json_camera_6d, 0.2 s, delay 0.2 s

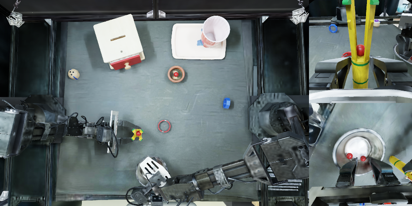R 0 242 809, -17 -3 98, -65 -75 -13, 33. L -61 112 769, 99 10 14, -9 99 -8, 29. Camera 849, -1 -8 -100
{"right": {"position": [0.000, 0.242, 0.809], "rotation": [-0.742, 0.661, -0.113, -0.647, -0.750, -0.135], "gripper": 0.033}, "left": {"position": [-0.061, 0.112, 0.769], "rotation": [0.147, -0.062, -0.987, -0.087, 0.993, -0.075], "gripper": 0.029}}

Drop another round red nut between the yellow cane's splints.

{"right": {"position": [-0.001, 0.239, 0.815], "rotation": [-0.751, 0.650, -0.111, -0.637, -0.759, -0.133], "gripper": 0.034}, "left": {"position": [-0.062, 0.114, 0.770], "rotation": [0.159, -0.061, -0.985, -0.095, 0.993, -0.077], "gripper": 0.000}}
